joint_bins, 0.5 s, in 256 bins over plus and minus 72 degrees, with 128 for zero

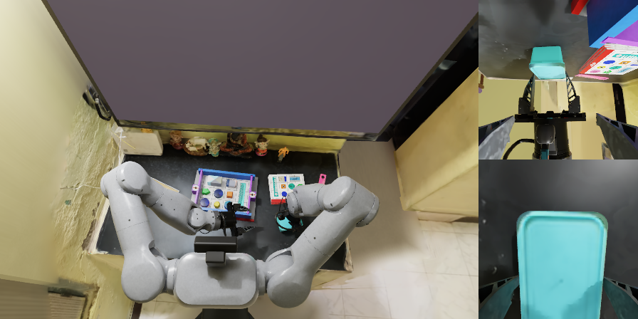R joints 49 -58 -97 -122 44 6 20, 275 -295 50, 0 0 -100, 96 26 0, 67. L joints -18 -68 60 -128 101 29 -20, 256 -119 138, 16 -90 -41, 98 17 0, 69. Camera -88 -43 1285, 48 -2 -88, 1 -100 2

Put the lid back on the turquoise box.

128 128 129 129 128 128 128 243 128 128 128 128 128 128 128 217
